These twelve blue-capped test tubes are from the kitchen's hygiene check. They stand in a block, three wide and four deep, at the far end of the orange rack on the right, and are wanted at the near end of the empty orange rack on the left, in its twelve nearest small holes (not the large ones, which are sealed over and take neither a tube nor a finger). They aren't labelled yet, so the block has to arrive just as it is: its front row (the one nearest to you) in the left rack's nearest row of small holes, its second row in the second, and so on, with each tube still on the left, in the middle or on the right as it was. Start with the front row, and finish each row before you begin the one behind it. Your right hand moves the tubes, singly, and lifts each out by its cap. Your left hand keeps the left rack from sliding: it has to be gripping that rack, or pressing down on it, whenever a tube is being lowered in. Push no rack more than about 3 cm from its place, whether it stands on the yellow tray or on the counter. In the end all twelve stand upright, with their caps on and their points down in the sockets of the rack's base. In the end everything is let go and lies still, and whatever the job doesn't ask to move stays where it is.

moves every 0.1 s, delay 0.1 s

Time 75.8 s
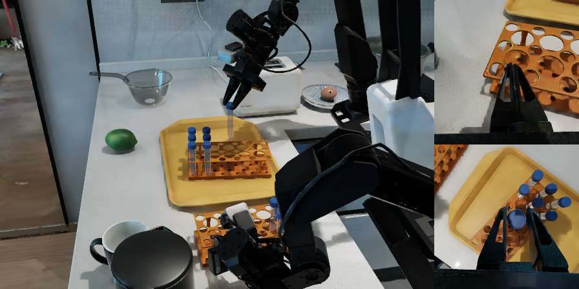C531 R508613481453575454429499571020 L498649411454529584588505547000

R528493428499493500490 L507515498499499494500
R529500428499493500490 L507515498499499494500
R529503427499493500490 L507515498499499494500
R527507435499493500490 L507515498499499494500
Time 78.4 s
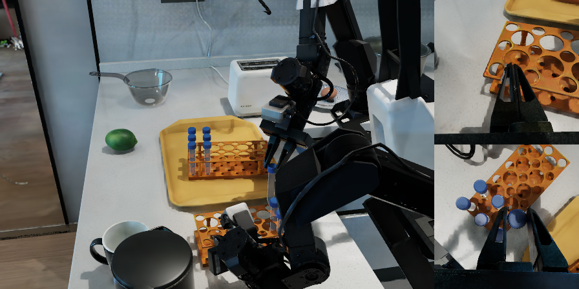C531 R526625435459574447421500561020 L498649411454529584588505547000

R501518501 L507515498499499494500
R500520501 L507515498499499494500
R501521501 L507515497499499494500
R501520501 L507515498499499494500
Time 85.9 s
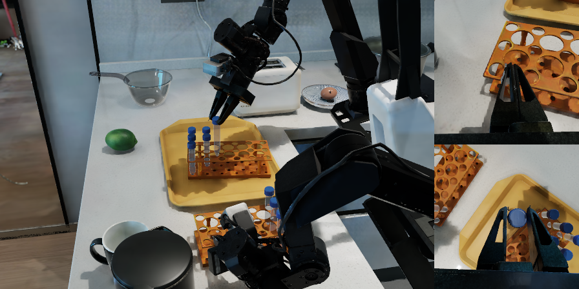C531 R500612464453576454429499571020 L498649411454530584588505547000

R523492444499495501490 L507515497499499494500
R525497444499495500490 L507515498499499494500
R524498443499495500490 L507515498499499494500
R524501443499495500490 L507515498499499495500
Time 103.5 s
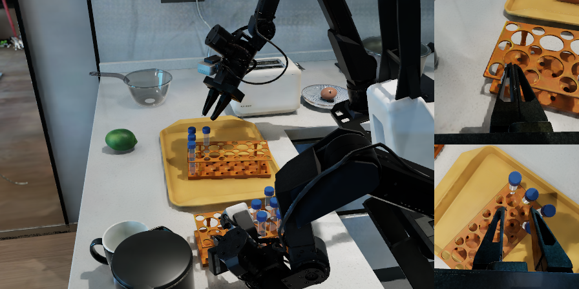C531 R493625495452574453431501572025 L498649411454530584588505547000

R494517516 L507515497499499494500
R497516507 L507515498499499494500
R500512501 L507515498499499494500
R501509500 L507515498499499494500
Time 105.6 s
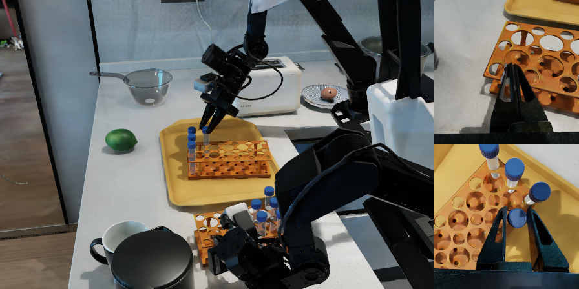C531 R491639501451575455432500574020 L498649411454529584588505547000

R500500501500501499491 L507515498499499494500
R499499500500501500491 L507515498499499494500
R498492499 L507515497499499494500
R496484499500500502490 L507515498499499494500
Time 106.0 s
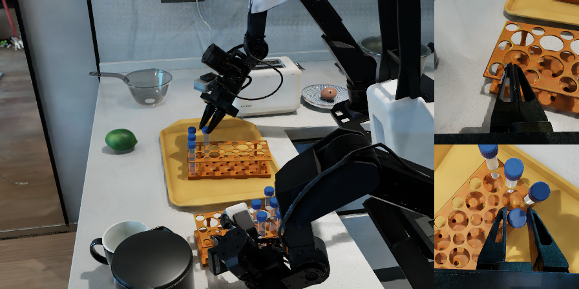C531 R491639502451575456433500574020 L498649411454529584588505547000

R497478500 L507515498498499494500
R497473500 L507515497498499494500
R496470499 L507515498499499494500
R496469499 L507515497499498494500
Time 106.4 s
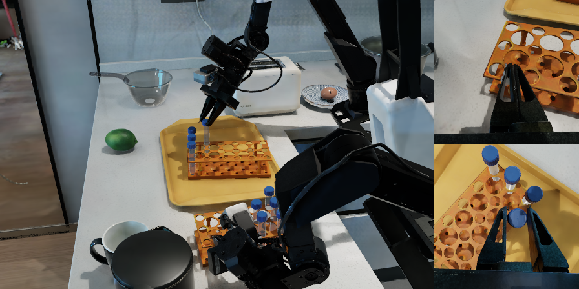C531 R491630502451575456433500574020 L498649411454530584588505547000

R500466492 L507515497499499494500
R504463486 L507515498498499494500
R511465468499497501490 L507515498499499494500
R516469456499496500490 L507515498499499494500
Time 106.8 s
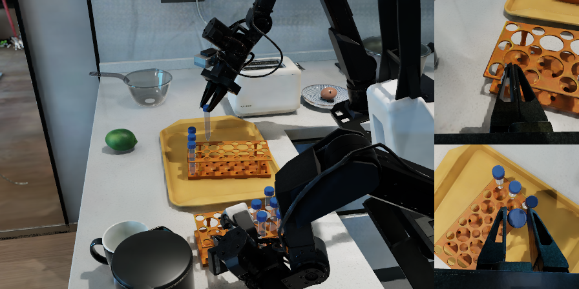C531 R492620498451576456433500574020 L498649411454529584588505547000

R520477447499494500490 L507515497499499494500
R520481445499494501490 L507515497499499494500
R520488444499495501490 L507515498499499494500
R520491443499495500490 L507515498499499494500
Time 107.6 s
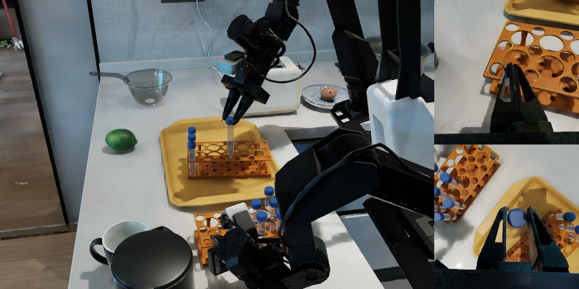C531 R508611457456575451425500566020 L498649411454529584588505547000

R520506445499495500490 L507515498499499494500
R520507445499495500490 L507515497499499494500
R517512456499496500490 L507515497499499494500
R513515464499497500490 L507515498499499494500
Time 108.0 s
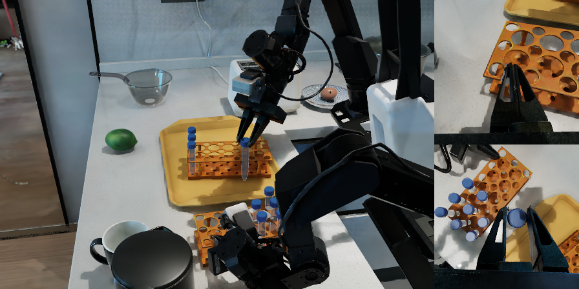C531 R515614438459575448421500562020 L498649411454530584588505547000

R507518481 L507515498499499494500
R503518492 L507515498499499494500
R501515498 L507515497499499494500
R500512500 L507515498499499494500
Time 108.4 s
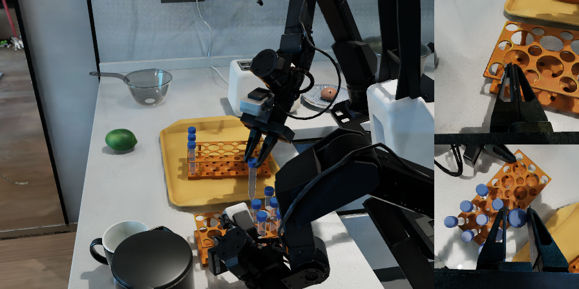C531 R517621433460575447421501561020 L498649411454530584588505547000

R500507500 L507515498499499494500
R501506500 L507515498499499495500
R500503499 L507515498498499495500
L507515497498499494500
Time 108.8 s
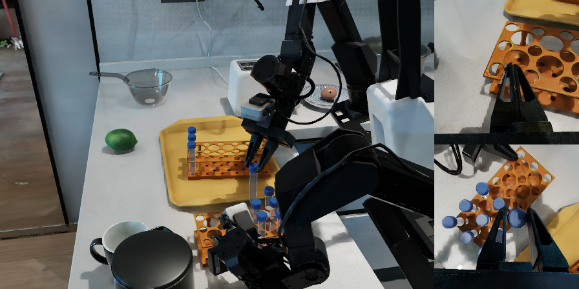C531 R517623433460575447421501561020 L498649412454529584588505547000

L507515498499498494500
L507515498499498494500
L507515498498499494500
L507515497498499494500
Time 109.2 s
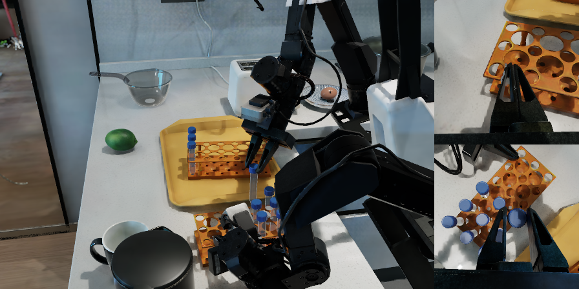C531 R517623433460575447421501561020 L498649411454529584588505547000

L507515497498499494500
L507515498499499494500
L507515498499499494500
R501503501500499500490 L507515497499499494500
R501505501501499501490 L507515498499499494500
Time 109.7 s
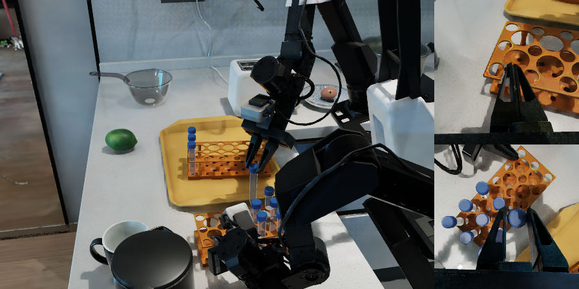C531 R517623433460574447421501561020 L498649411454529584588505547000

R501509502 L507515498499499494500
R502513501 L507515497498499494500
R501516502 L507515498499499494500
R501518502 L507515497499498494500
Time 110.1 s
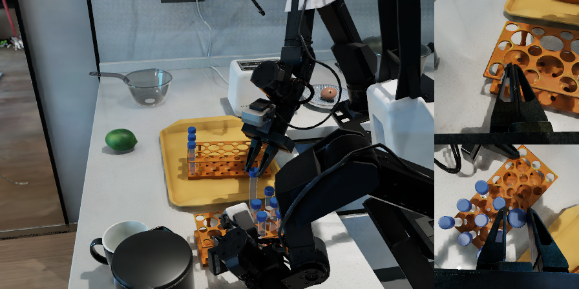C531 R517627432459574446421500561020 L498649411454529584588505547000

R501520502 L507515498499499494500
R501522501 L507515498498499494500
R501521501 L507515498498499494500
R501519501 L507515498499499493500
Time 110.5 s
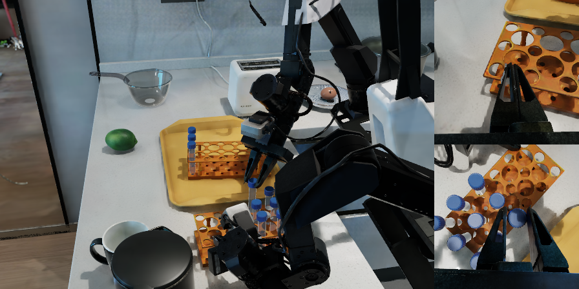C531 R517634433459574447421500561020 L498649411454529584588505547000

R501515500 L507515498499499494500
R500512500 L507515497499499494500
R500507501 L507515497498499494500
R500502501 L507514498499499494500
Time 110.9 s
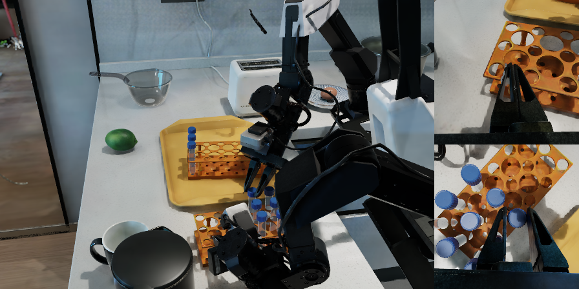C531 R517638433459574447421500561020 L498649411454529584588505547000

L507514497499499494500
L507514497499498494500
L507514497499499494500
L507515498498499494500
L507515498498499494500
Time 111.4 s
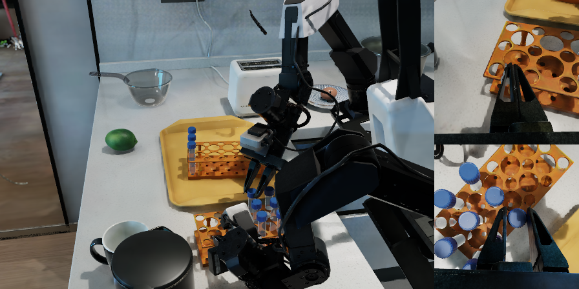C531 R517639433459575447421500561020 L498649411454529584588505547000

L507515498499499494500
R501500500500500500514 L507515497499499494500
R501501500500500500505 L507515498499499494500
L507515498499499494500
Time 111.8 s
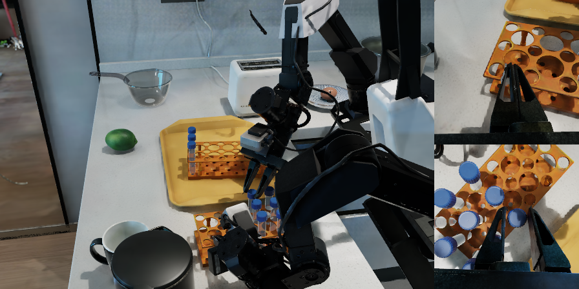C531 R517639433460575447421500561028 L498649411454529584588505547000

L507514498499499494500
L507515498499499494500
L507515498499499494500
L507515497498499494500
R499492499 L507515498498499494500
R499485498499500501500 L507515497499499494500
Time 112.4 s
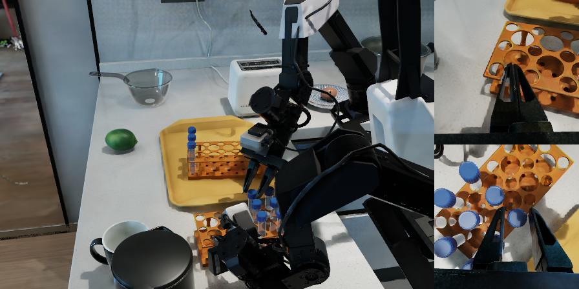C531 R517639433460575447420500561025 L498649411454529584588505547000

R498478498 L507515498499499494500
R497474498 L507515498499499494500
R493471507 L507515497499499494500
R488470516499502500500 L507515498499499494500
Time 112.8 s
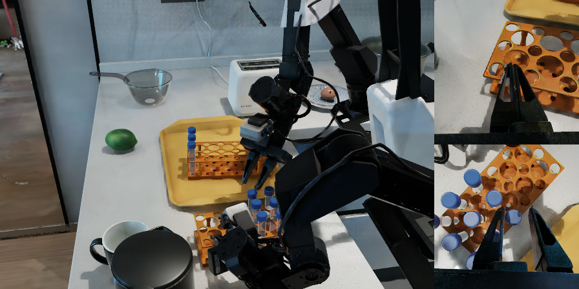C531 R517632434459575447420500561025 L498649411454529584588505547000

R477474532499504500500 L507515497499499494500
R468482544500505500500 L507515498499499494500
R465490548501506500500 L507515498499499494500
R469495546501506499500 L507515497499499494500
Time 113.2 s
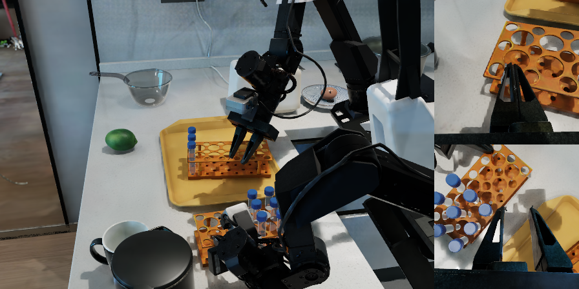C531 R508623445457574448423500563025 L498649411454529584588505547000

R470498545501505500500 L507515498499499494500
R470500545501505500500 L507515498499499494500
R470501545501506500500 L507515498498499494500
R470502545500505500500 L507515498498499494500
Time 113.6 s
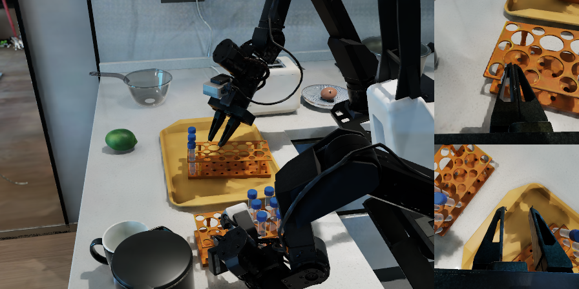C531 R496623463455575452427500568025 L498649411454529584588505547000

R469505544500505500500 L507515498499499494500
R468508545501506500500 L507515497499499494500
R475513535501505500500 L507515497499499494500
R482518526501503499500 L507515498499499494500
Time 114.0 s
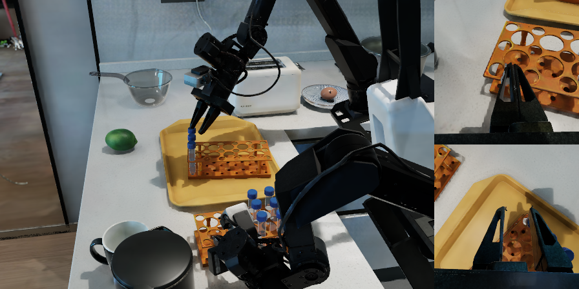C531 R486625477452575454431500572025 L498649411454529584588505547000

R491518513 L507515498499499494500
R495515505 L507515498499499494500
R498510501 L507515497499499494500
R499508501 L507515497499499494500
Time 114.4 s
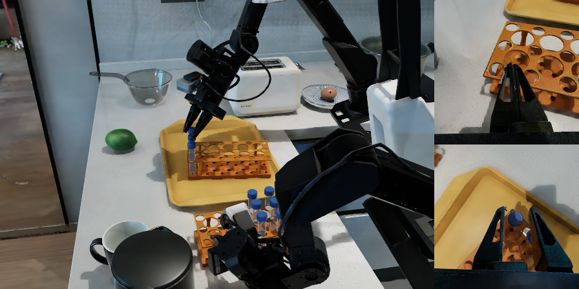C531 R482630482452575455432500573025 L498649411454529584588505547000

R500504501 L507515498499499494500
R500502501 L507515498499499494500
L507515498499499494500
L507515497498499494500
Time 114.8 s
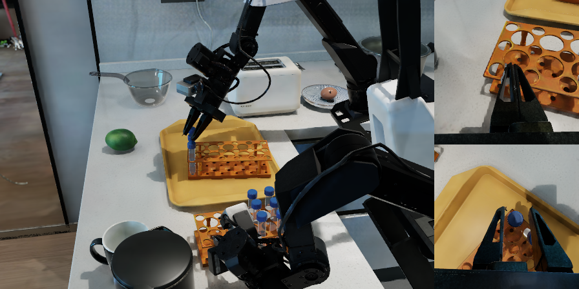C531 R482632482452575455432500573025 L498649411454529584588505547000

L507515498498499494500
L507515498499499494500
L507515497499499494500
L507515498499499494500
R500506501499501500500 L507515498499499494500
R501511501498501500500 L507515498499499494500
R502516501 L507515498499499494500
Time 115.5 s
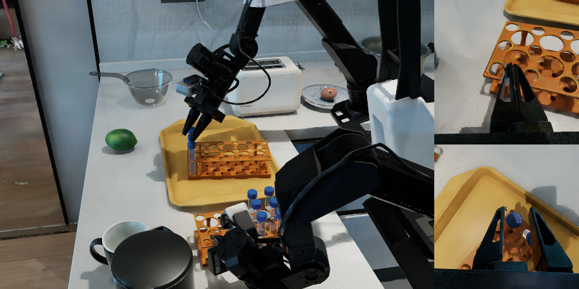C531 R481633482451574455432500573025 L498649411454530584588505547000

R502516501 L507515497499499494500
R501512500 L507515497499499494500
R501508500 L507515498499499494500
R500504500500501500486 L507515498499499494500
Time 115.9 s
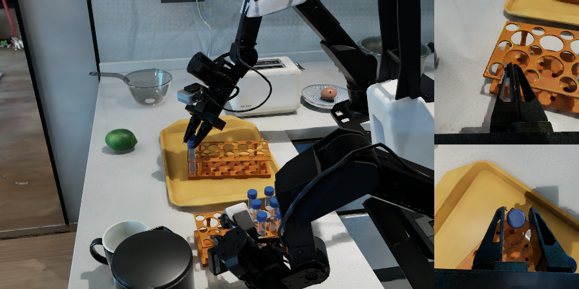C531 R482638482451574454432500573025 L498649411454530584588505547000

R500501500500501500486 L507515497499499495500
R501500500500500500491 L507515498499499495500
R501501500500500500491 L507515498498499494500
R501501500500501499491 L507515497498499494500
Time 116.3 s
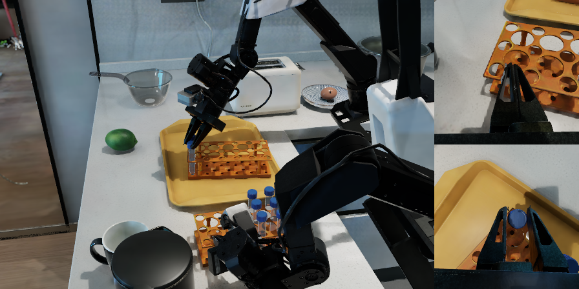C531 R482638482451574454432500573020 L498649411454529584588505547000

R499492499500501500490 L507515497499498494500
R497484497 L507515497499498494500
R498478498500500501490 L507515498498499494500
R497472498 L507515498498499494500
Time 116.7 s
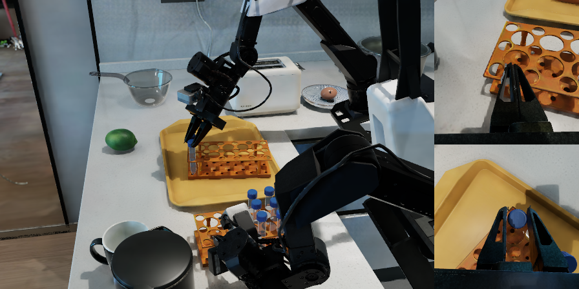C531 R482636483451575455433500574020 L498649411454529584588505547000

R497470499 L507515498499499494500
R498469498 L507515498499499494500
R502465491 L507515497499499494500
R505462484500499501490 L507515497498499494500
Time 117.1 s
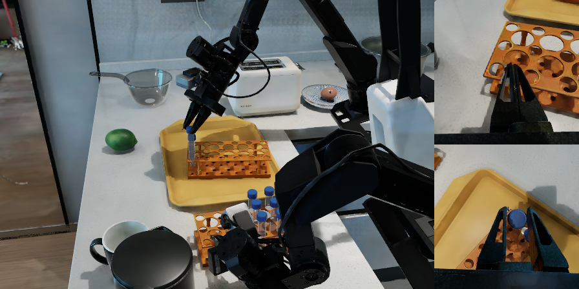C531 R482627483451575456433500574020 L498649411454529584588505547000

R513465469500497501490 L507515498499499494500
R518470458500496501490 L507515498499499494500
R523477447499495500490 L507515498499499494500
R522482444499495500490 L507515497499499494500
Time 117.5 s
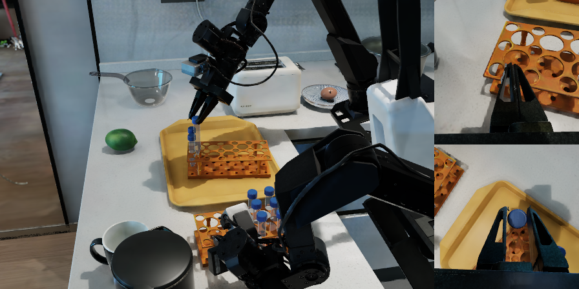C531 R487616471452575455431499573020 L498649411454529584588505547000

R523487441499495501490 L507515497498499494500
R523491441499495501490 L507515498498499494500
R525498441499494500490 L507515498499498494500
R525500441499494500490 L507515497499498494500
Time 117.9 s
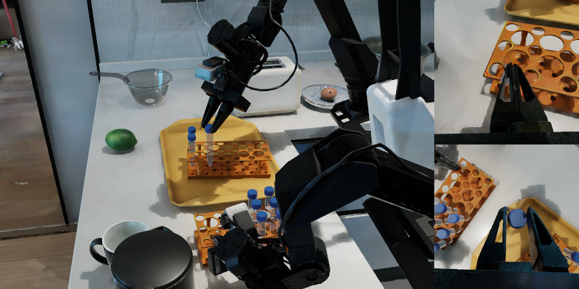C531 R495611450453574452428499569020 L498649411454529584588505547000

R525502441499495500490 L507515497498499494500
R525503441499495500490 L507515498498499494500
R524505443499495500490 L507515498499499494500
R522508446500495500490 L507515498499499494500
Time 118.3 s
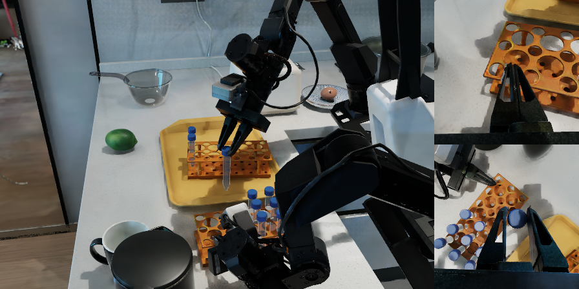C531 R504612429456574449424500565020 L498649411454529584588505547000

R518512456500496500490 L507515497499499494500
R515515465 L507515498499499494500
R508517482 L507515498499499494500
R503518492 L507515497499499494500
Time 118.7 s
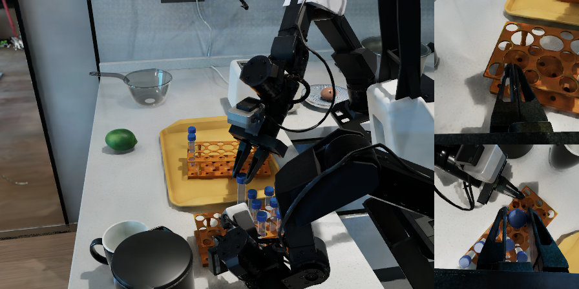C531 R511618413459575447421500561020 L498649411454529584588505547000

R501515498 L507515498499499494500
R501512500 L507515497498499494500
R501507500 L507515498498499494500
R500504500 L507515497499499494500
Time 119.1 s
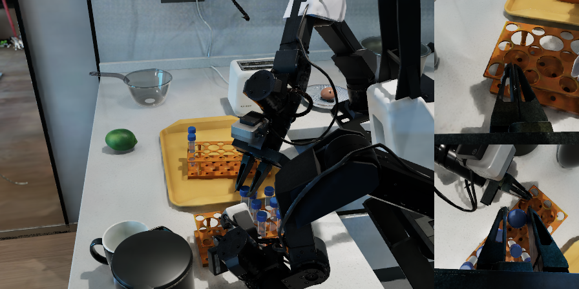C531 R511622412459574447421500561020 L498649411454529584588505547000

R500503500 L507515497499499494500
L507514498499499494500
L507514498499499494500
L507515497499499494500
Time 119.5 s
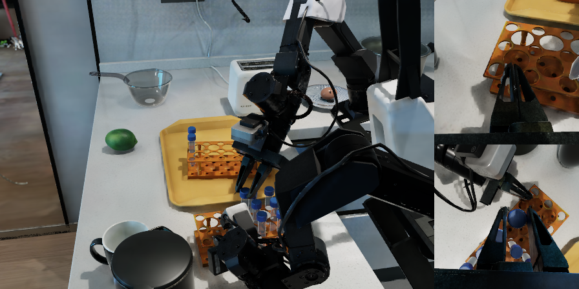C531 R511623412459574447421500561020 L498649411454529584588505547000

L507515497499499494500
L507514498499499494500
L507514498499499494500
L507515498499499494500
R502502500501499500490 L507514497499499494500
R504505501 L507514498499499494500
R503510501 L507515498499499494500
R502512500 L507515498499499494500
R501515500 L507515497499499494500
R501517500 L507515497498499494500
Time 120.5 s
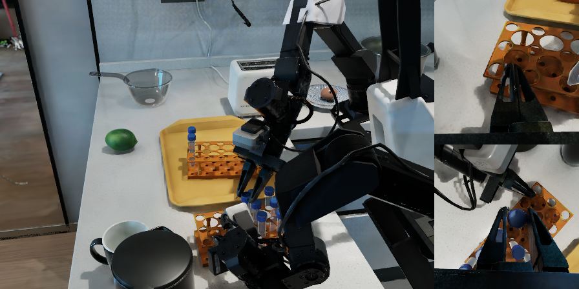C531 R512627412459574447421500561020 L498649411454529584588505547000

R501520501 L507515498498499494500
R501522501 L507515498499499494500
R500521501 L507515498499499494500
R500519500 L507514498499499494500
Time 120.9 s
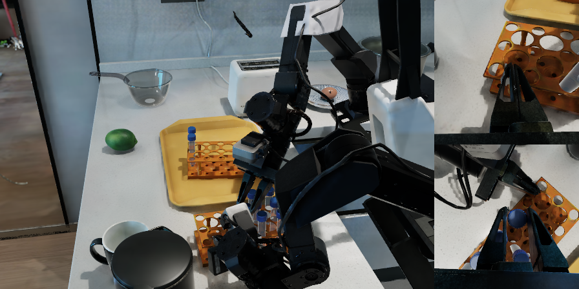C531 R512634412459574447421500561020 L498649411454529584588505547000

R500515500 L507515498499499494500
R500511500 L507515498499499494500
R500506500 L507515498499499494500
R500502500 L507514498499499494500
